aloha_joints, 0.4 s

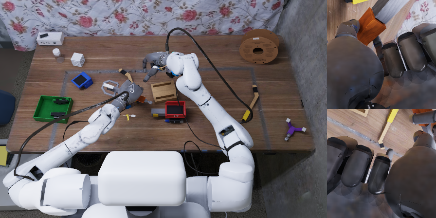R joints -17 -22 -38 -108 -43 -29 67, 577 45 246, -18 29 -94, -98 -5 17, 47, tips -59 -134 237, -55 -191 237, -23 -145 131, -4 -146 130, 13 -153 123. L joints 47 55 39 -128 76 11 -24, 531 103 141, 44 17 -88, 87 -33 37, 25, tips -59 155 217, -61 192 217, -29 158 121, -10 158 117, 5 162 110. Camera -166 -42 1252, 50 1 -87, 1 -100 0
[0.827, 0.952, 0.674, -2.233, 1.332, 0.193, -0.419, 0.27, -0.059, 0.155, 0.217, -0.061, 0.192, 0.217, -0.029, 0.158, 0.121, -0.010, 0.158, 0.117, 0.005, 0.162, 0.110, -0.302, -0.380, -0.660, -1.893, -0.758, -0.510, 1.177, 0.50, -0.059, -0.134, 0.237, -0.055, -0.191, 0.237, -0.023, -0.145, 0.131, -0.004, -0.146, 0.130, 0.013, -0.153, 0.123]

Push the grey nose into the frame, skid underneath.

[0.792, 0.979, 0.697, -2.216, 1.414, 0.129, -0.344, 0.00, -0.059, 0.155, 0.217, -0.061, 0.192, 0.217, -0.029, 0.158, 0.121, -0.010, 0.158, 0.117, 0.005, 0.162, 0.110, -0.165, -0.363, -0.654, -1.764, -0.578, -0.536, 1.147, 0.53, -0.059, -0.134, 0.237, -0.055, -0.191, 0.237, -0.023, -0.145, 0.131, -0.004, -0.146, 0.130, 0.013, -0.153, 0.123]
